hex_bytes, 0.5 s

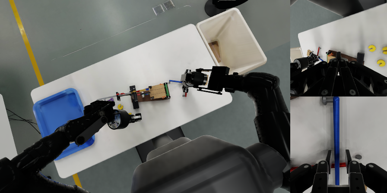R 245 902 204, 2 99 16, 14 -16 98, 26. L -31 688 -23, 51 86 -2, -84 50 -19, 0. Camera 926, 0 99 12, 100 0 0

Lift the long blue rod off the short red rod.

7FE80381F800800800B21800800800800800800FFF
